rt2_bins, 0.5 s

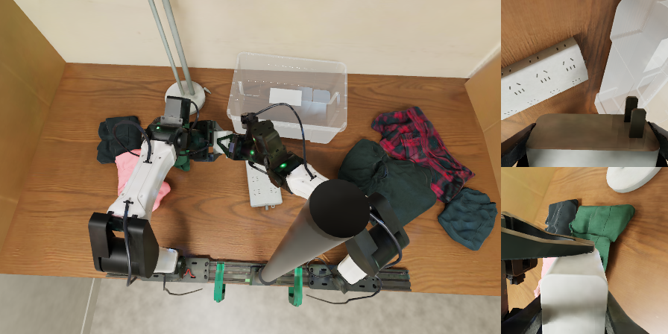R 353 120 184, 42 79 -44, 34 -59 -74, 30. L 356 137 174, 36 -51 -78, 91 1 41, 65. Camera -15 31 935, 36 1 -93, 5 -100 1

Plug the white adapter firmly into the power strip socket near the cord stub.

0 129 129 130 129 126 128 255 128 128 129 127 128 128 7
